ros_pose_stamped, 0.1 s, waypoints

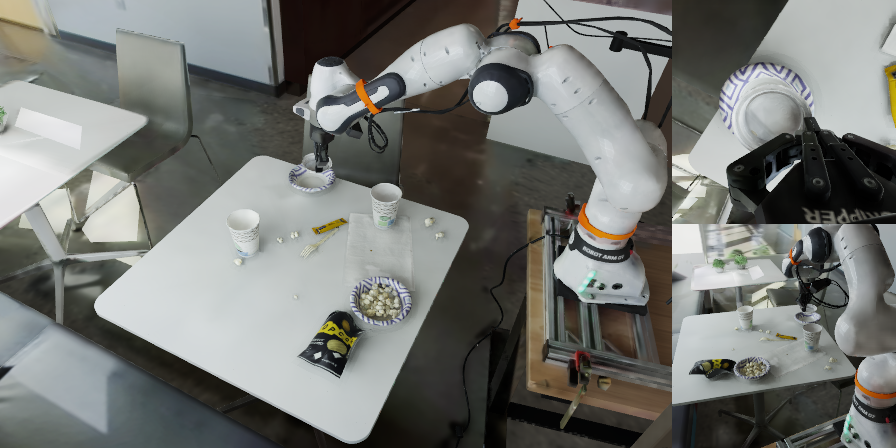R 752 -155 104, 10 -1 -100, -47 88 -5, 2. Camera 315 995 997, 24 -70 -67, -95 -31 0
pose: {position: {x: 0.7522, y: -0.1550, z: 0.1041}, orientation: {x: -0.244, y: 0.969, z: -0.015, w: 0.046}}
gripper: {position: 0.0021}

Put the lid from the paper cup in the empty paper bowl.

pose: {position: {x: 0.7761, y: -0.1659, z: 0.0952}, orientation: {x: -0.264, y: 0.964, z: -0.023, w: 0.037}}
gripper: {position: 0.0004}
